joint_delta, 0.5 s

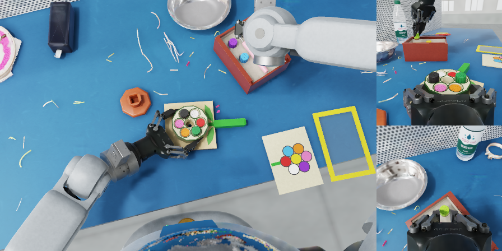R joints 21 47 -87 99 135 -4 55, 567 -220 88, 50 -9 -86, -18 -98 1, 21. L joints 78 -58 1 -98 -12 1 28, 359 -45 21, 41 -85 -33, -90 -44 0, 90. Camera 80 2 1021, 27 -4 -96, -13 -99 0

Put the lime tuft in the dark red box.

R488508500476507503492479 L500501500500500504500459
